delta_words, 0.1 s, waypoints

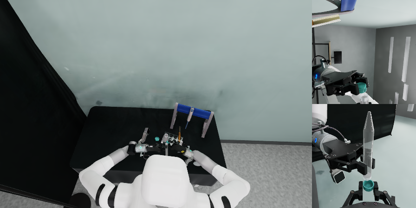R 103 1000 468, -84 -46 28, 49 -87 5, 21. L 79 991 425, 96 -28 -9, -27 -96 8, 14. Camera 1215, 1 78 63, 100 -1 0

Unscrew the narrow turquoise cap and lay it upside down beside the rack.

R right 19 down 6 away 4 tipaway 1 close 21 L right 2 down 1 away 2 tipaway 2 ccw 1 tipleft 1 close 14
